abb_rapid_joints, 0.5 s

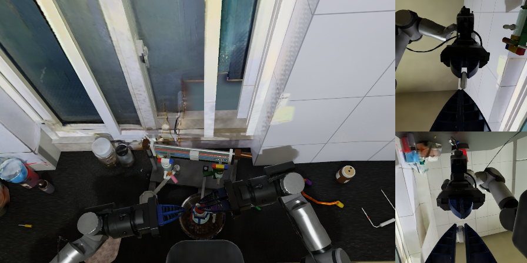R joints -26 -42 12 -99 -129 79 18, 292 -23 317, -21 97 -8, -98 -20 7, 10. L joints -1 59 -17 -125 148 42 0, 277 37 319, 17 -98 6, 98 17 -12, 0. Camera 45 -24 1316, 45 1 -89, -1 -100 -2
T_ROB_R: MoveAbsJ [-26.3,-41.9,11.8,-99.3,-129.3,78.8,17.6], vmax, fine, tool0;
T_ROB_R: g_MoveTo 10.5;
T_ROB_L: MoveAbsJ [-1.5,59.4,-16.8,-125.0,147.5,41.8,0.2], vmax, fine, tool0;
T_ROB_L: g_MoveTo 0.0;

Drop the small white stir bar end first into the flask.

T_ROB_R: g_MoveTo 0.0;
T_ROB_L: MoveAbsJ [1.2,57.5,-13.3,-126.2,146.7,42.1,2.6], vmax, fine, tool0;
T_ROB_L: g_MoveTo 29.0;
